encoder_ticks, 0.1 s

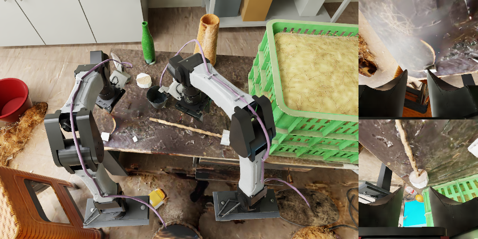R joints 31 112 101 -82 5 -25, 294 -88 134, 0 -11 -99, 83 -56 6, 45. L joints 4 104 83 -55 -3 37, 363 281 104, 25 6 -97, -52 -83 -19, 34. Camera -106 19 850, 48 -2 -88, -5 -100 0
2405,3326,3198,1113,2109,1767,45,2088,3227,2994,1421,2017,2468,34

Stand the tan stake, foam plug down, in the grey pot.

2455,3424,3221,1119,2113,1682,44,2096,3210,2998,1429,2022,2464,34
